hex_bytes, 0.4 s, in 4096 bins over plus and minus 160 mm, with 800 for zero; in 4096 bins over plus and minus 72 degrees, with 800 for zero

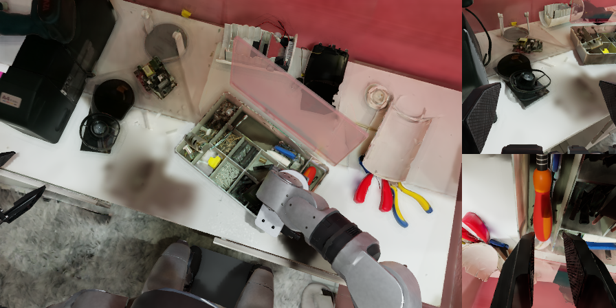R 131 689 110, 33 92 21, -81 16 56, 21. L -352 597 119, 67 28 69, 72 -2 -69, 82. Camera 760, 0 97 25, 100 0 0

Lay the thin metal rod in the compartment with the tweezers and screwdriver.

7A9C9C7386FC77D95FBF1800800800800800800000
